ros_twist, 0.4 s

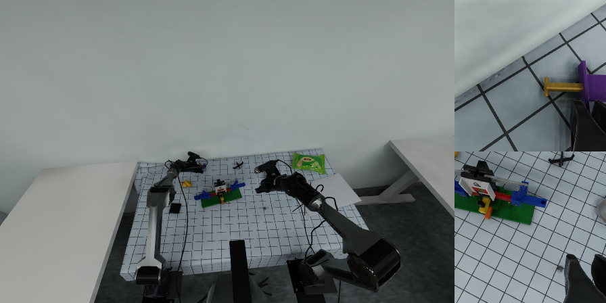R 300 -155 291, 52 23 -83, 41 -91 1, 15. L 608 181 21, 49 -44 -76, -59 -81 9, 9. Camera -113 7 984, 66 -1 -75, -5 -100 -3

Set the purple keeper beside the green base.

right_twist: {linear: {x: 0.000, y: 0.000, z: 0.000}, angular: {x: 0.00, y: 0.00, z: 0.00}}
right_gripper: {position: 0.015}
left_twist: {linear: {x: 0.000, y: 0.000, z: 0.000}, angular: {x: 0.00, y: 0.00, z: 0.00}}
left_gripper: {position: 0.000}
